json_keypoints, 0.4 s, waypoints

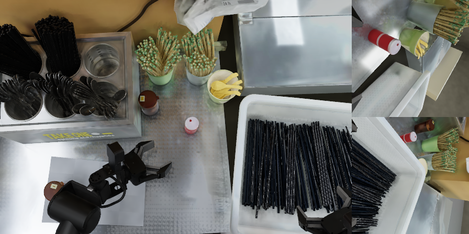R 256 -438 248, 76 28 -59, 37 -93 3, 107. L 396 -56 113, 43 -85 -31, -73 -53 44, 88. Camera 273 -88 1159, 22 -1 -98, -6 -100 0
{"right": {"points": [165.0, -471.7, 319.0, 232.1, -378.9, 246.3, 279.5, -496.2, 250.4]}, "left": {"points": [344.1, 45.3, 150.0, 356.8, -85.0, 136.2, 435.3, -27.5, 89.0]}}

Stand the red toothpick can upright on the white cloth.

{"left": {"points": [398.3, -21.0, 152.1, 414.2, -138.9, 95.7, 501.8, -75.2, 91.3]}}
